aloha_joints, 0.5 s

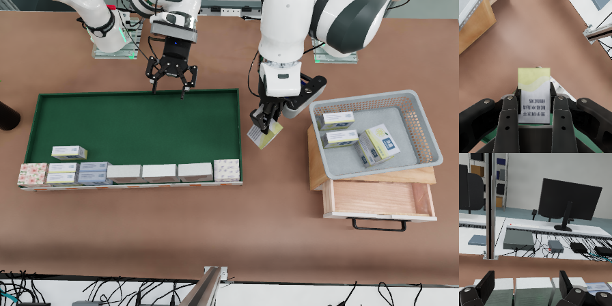R joints 31 -3 29 -133 -89 117 119, 471 -146 362, 95 -16 -28, -13 -98 14, 81. L joints -20 14 -19 -87 17 113 -91, 584 142 415, 30 2 -95, 70 -69 21, 33. Camera 880 48 1071, -32 -1 -95, -2 100 0
[-0.341, 0.251, -0.330, -1.524, 0.290, 1.978, -1.582, 0.38, 0.534, -0.053, 0.502, -2.325, -1.557, 2.048, 2.081, 0.91]

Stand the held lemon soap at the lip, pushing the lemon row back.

[-0.364, 0.405, -0.456, -1.409, 0.204, 2.177, -1.098, 0.00, 0.577, 0.125, 0.525, -2.184, -1.904, 2.005, 1.959, 0.91]
